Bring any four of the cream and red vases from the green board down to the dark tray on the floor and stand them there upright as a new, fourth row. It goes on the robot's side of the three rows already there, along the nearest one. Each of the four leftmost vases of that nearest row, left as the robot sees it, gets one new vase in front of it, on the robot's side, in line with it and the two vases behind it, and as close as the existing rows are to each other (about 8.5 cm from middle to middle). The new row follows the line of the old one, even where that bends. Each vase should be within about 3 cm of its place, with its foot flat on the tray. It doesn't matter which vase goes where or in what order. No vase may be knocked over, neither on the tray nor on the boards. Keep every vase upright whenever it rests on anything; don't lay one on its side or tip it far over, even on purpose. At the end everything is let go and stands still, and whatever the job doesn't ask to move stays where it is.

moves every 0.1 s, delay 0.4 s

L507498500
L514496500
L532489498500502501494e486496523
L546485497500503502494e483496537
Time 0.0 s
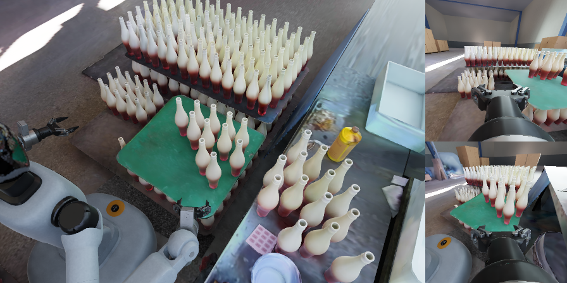C554 R484770370502560580600501497102e419730245 L325775483563529572576495435102e249782347

L562481494500504502490
L570477495500504501493
L575476493500506502491e479476599
L574478492500506503494e497477607
L573478494501505503490
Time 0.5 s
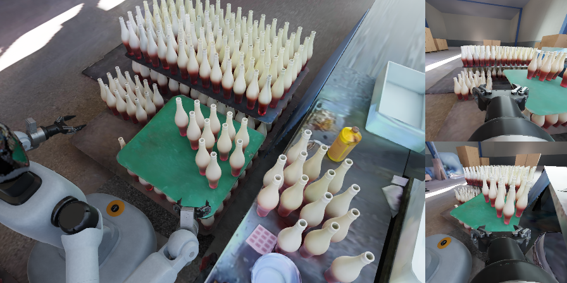C554 R484770370502560580600501497102e419730245 L338772483563532571576495435096e245781360

L573476494501505502493
L573476496501505502490e555485592
L573476497501504502493e564483581
L572477498501504502490
L572477498501504502493
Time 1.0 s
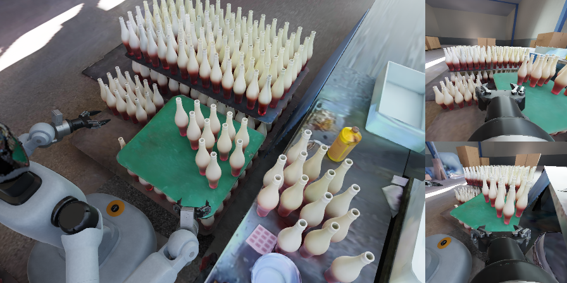C554 R484770370502560580600501497102e419730245 L374762482566535567572496431083e247774406

L571480501500503502491e574476545
L571480503500503502494e571472537
L568483507500502503500
L567485509499502503500
L556491512e546471514
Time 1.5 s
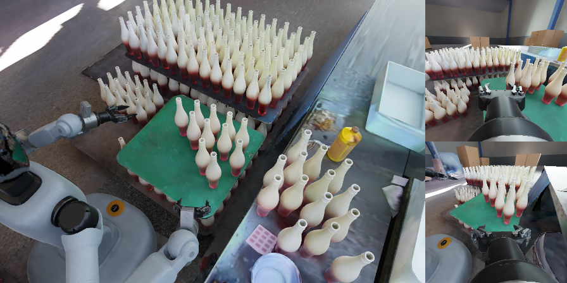C554 R484770370502560580600501497102e419730245 L410751480569538562568498427069e280768441

L545495515500501501500e531470512
L529501515
L519503514500500502500
L509503509e502484506
L503500504e497487505
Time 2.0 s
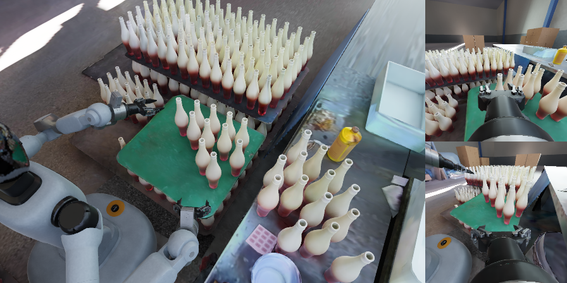C554 R484770370502560580600501497102e419730245 L443744483570540559564499423064e310755452

L499499503
hold
hold
hold
hold
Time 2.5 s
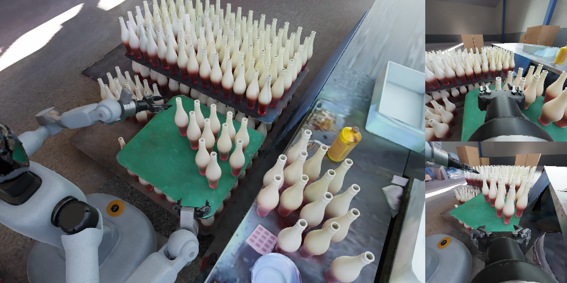C554 R484770370502560580600501497102e419730245 L450744487570542558564500423064e315748455

L504503503
L508506506
L518513513e504484505
L526518519e509478506
L522517522
L518514518
L513509512500500500483e507483503
L510506507500500500483e503479505
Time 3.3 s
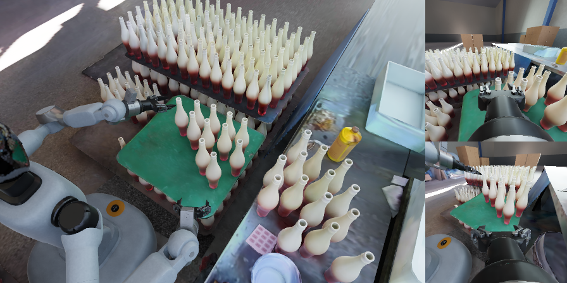C554 R484770370502560580600501497102e419730245 L455748490570541558564499423064e316745456

L503501506501500501460
L501501502500500500460
L501500499500500500461
L500500499500500500473
L500500499500500500473
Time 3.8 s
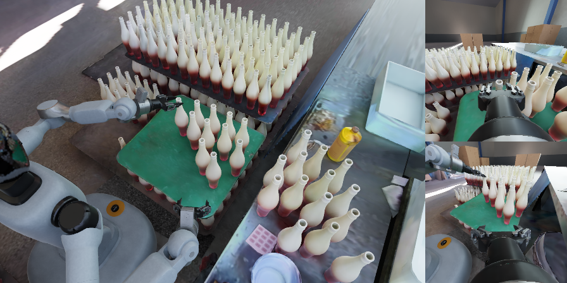C554 R484770370502560580600501497102e419730245 L463753497570542558564500423044e320738457

L500500499500500500473
L500496499
L500491499
L498483500
L496476502e495475505
L497479502e495477505
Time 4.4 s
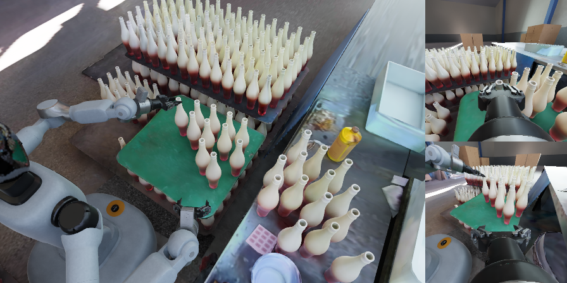C554 R484770370502560580600501497102e419730245 L463753498570542558564500423027e320736457

L499486503
L501496499
L501495499
L501494499
L501494499
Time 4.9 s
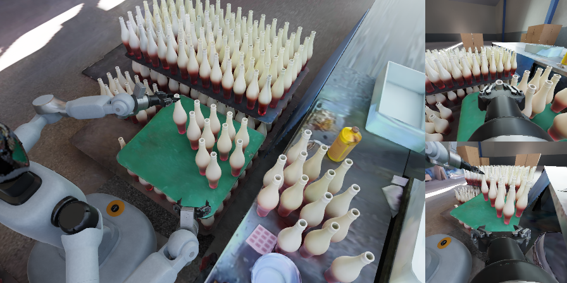C554 R484770370502560580600501497102e419730245 L461748498570542558564500423027e319731458

L501495500
L501496501
L500498500
L500498500
hold
hold
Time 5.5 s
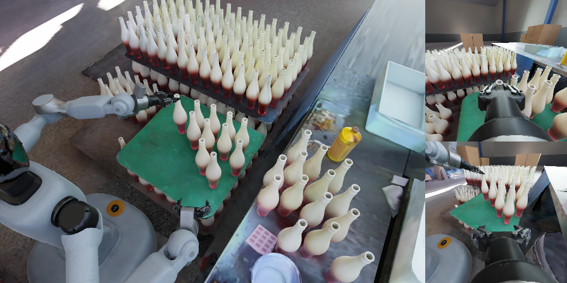C554 R484770370502560580600501497102e419730245 L461748498570542558564500423027e319730458

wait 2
L494499503500499500490
L487499506
L472498513500496500490
L462498517500494500490e470492504
L450498522500493500490e460493503
L443497526500493501490
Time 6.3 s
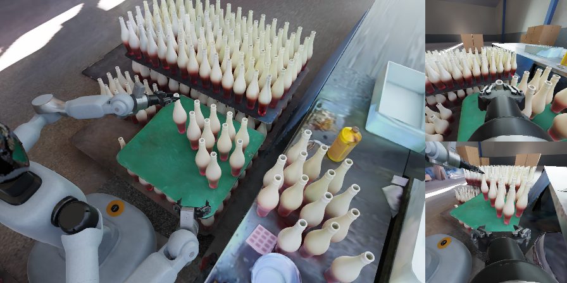C554 R484770370502560580600501497102e419730245 L460746498570541558564500423027e317730459

L439498530500492500490
L440499530500492500490
L440502529499493500490
L440501530500492500490
L440503530500492501490
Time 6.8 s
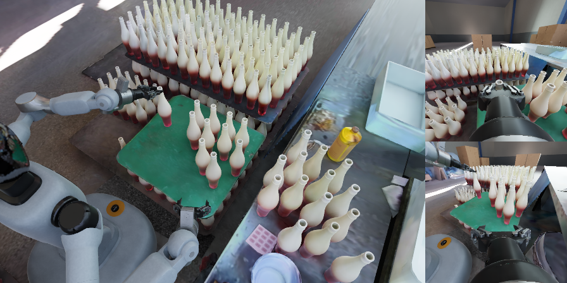C554 R484770370502560580600501497102e419730245 L436744510562541566573500432027e300728459

L441506529499492501490
L440511530499492500490
L441515530500492500490
L442522530500492500490
L443526529499492500490
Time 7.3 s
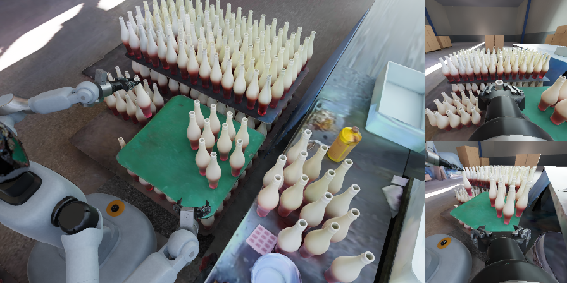C554 R484770370502560580600501497102e419730245 L404744527552541575582500443027e277728455

L443533528498492501490
L443535529499491501490
L445540528499491501490e481515484
L447543527499492501490e484517485
L447544527499491500490
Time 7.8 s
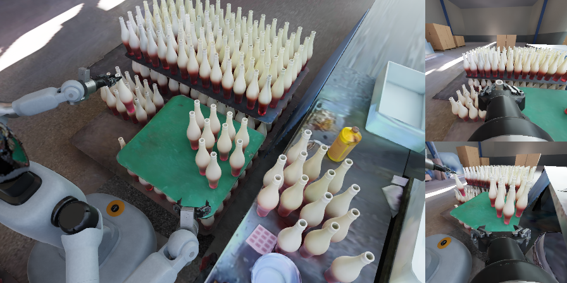C554 R484770370502560580600501497102e419730245 L375752542541541582589500455027e260730447

L445543527499491500490
L445544527498491500490
L444544527498491501490
L444543527499491501490
L444543527499491501490e499517494
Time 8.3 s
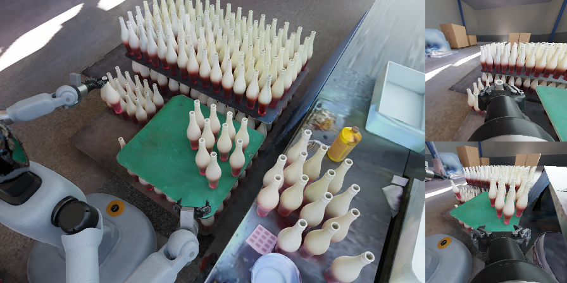C554 R484770370502560580600501497102e419730245 L348769556529540587595500469027e251735440

L443544527499491501490e501519495
L444544527499490500490
L448544529499490501490
L451545533499491501490
L460546538499491500490
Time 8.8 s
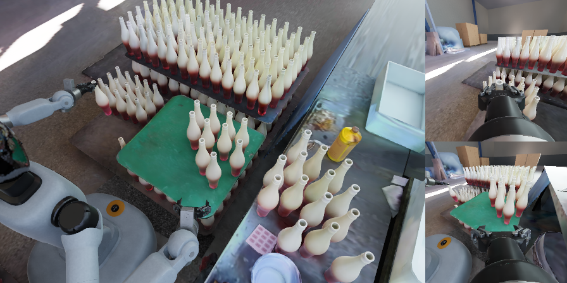C554 R484770370502560580600501497102e419730245 L321789570516541590599500483027e249740437

L464546542499491501490
L476539537500494501490e547526517
L482529533500495501490e549521515
L484525521499495500490
L488521512
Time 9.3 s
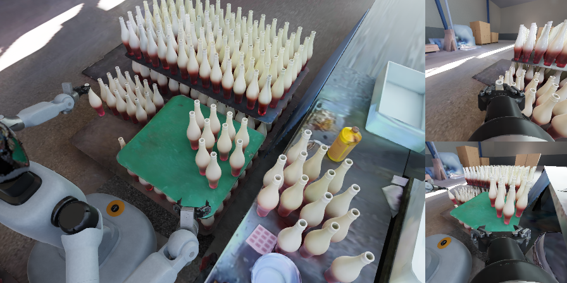C554 R484770370502560580600501497102e419730245 L300810588503542591600499497027e259748441

L492514506
L494512503
L496509501
L497507500
L498505499
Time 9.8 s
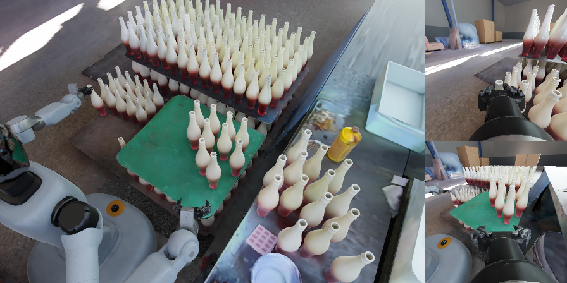C554 R484770370502560580600501497102e419730245 L295823599498542591600500503027e278756448

L499505498
L499505498
L499505498
L499505498
L499505498
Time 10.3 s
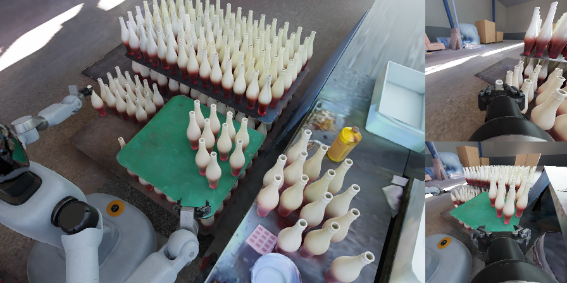C554 R484770370502560580600501497102e419730245 L294825600497541591600500503027e282758448

L499504498
L499504498
L499504498
L499504498500500500519
L499504498500500500519
L499504498499500500516
L500499500500500500505
L500497501
L500498501
hold
L500493497500501500518
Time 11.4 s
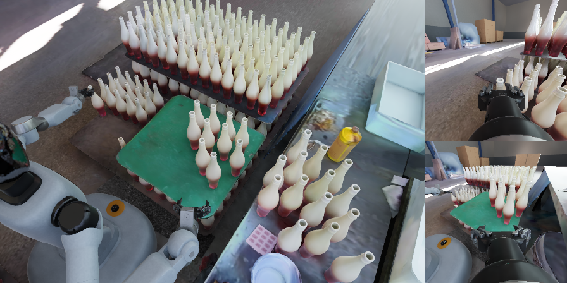C554 R484770370502560580600501497102e419730245 L294827600497542591600500503045e282758448

L500487494500502500518
L504476484500505499512
L511468475500507499500
L526462466500510500500
L541461459500512499500
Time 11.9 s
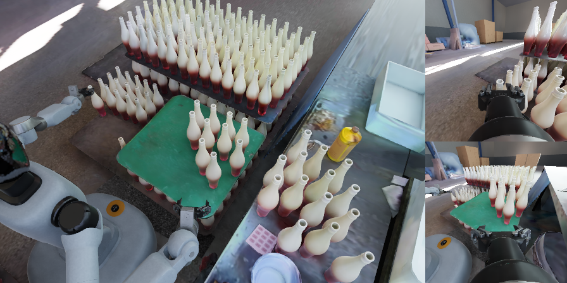C554 R484770370502560580600501497102e419730245 L294824599497541591600500503056e278757447

L555468456500512499500
L557475456500512499500e477496484
L561480455499512499500e484500486
L555478456500511499500
L556476457501511499500
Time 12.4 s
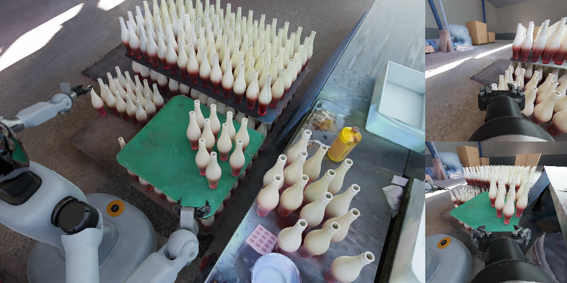C554 R484770370502560580600501497102e419730245 L302807585509541591600501490063e255749439

L555478456500511500500
L556478455499511500500
L555476457500511500500
L555474458501511499500e502507498
L554475457501511499500e504510499
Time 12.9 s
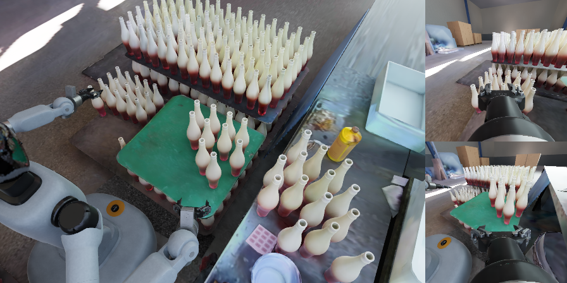C554 R484770370502560580600501497102e419730245 L329796563526541587596500471063e247746433

L555477456500511499500
L555477456500511500500
L555475457500511499500
L555474456500511499500
L554475457500510499500e520511511
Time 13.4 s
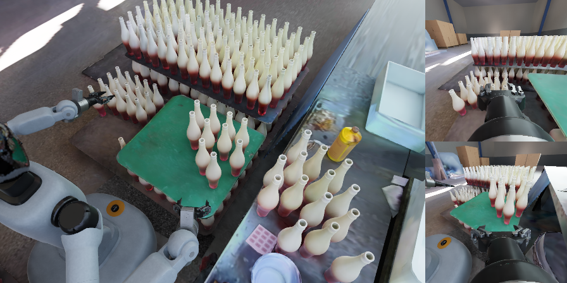C554 R484770370502560580600501497102e419730245 L356785542541542581589500454063e248747433

L555475456501511499500e524511513
L554475457500511499500
L552474458500510499500
L553474457501511499500
L553476456501511499500
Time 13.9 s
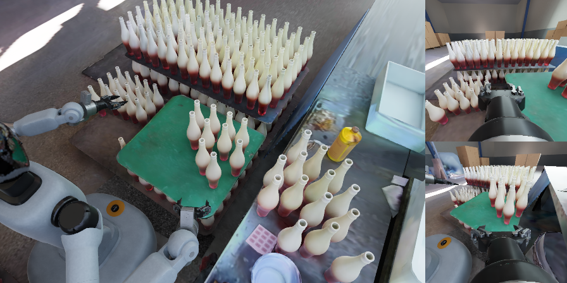C554 R484770370502560580600501497102e419730245 L383774520555542572579500439063e255750438

L553476457500510500500e536490521
L554476456500511500500e538484522
L553474459501511500500
L552478461501510500500
L554478463501510499500
